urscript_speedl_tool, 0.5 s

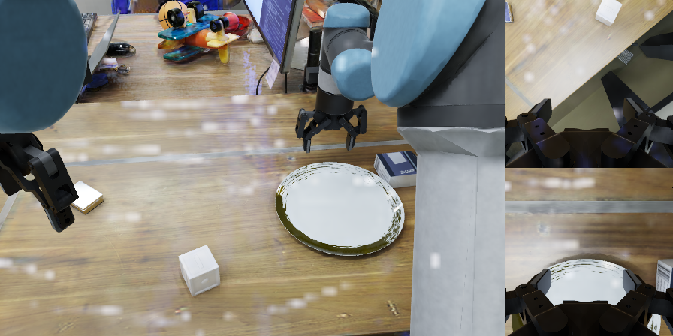R 166 563 710, 0 100 -1, 99 0 10, 85. L -235 327 313, -1 100 -1, 82 0 -58, 85. Camera 631, 0 66 75, 100 0 0

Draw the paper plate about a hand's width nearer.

speedl(in_tool([0.033, -0.001, 0.043, 0.00, 0.00, 0.00]), a=5) # right
rq_move(0) # right
speedl(in_tool([0.000, 0.000, 0.000, 0.00, 0.00, 0.00]), a=5) # left
rq_move(0) # left
